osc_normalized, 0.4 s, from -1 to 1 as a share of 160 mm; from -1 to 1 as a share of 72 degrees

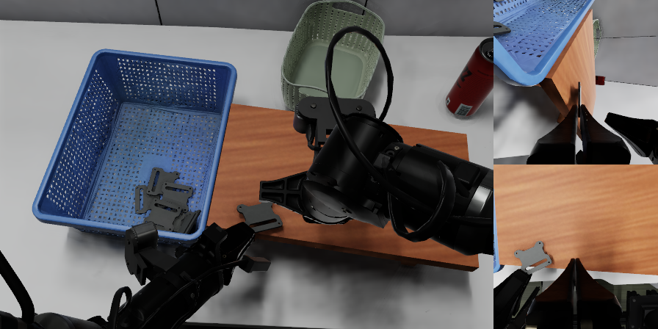R 229 -66 183, 29 -1 -96, -2 -100 1, 0. L 202 25 140, 74 -59 -33, 26 -20 95, 3. Camera -2 11 691, 48 2 -88, 5 -100 0

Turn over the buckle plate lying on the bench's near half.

[0.000, 0.000, 0.000, 0.000, 0.000, 0.000, 0.99, 0.050, -0.042, 0.210, 0.155, -0.123, -0.067, 1.00]
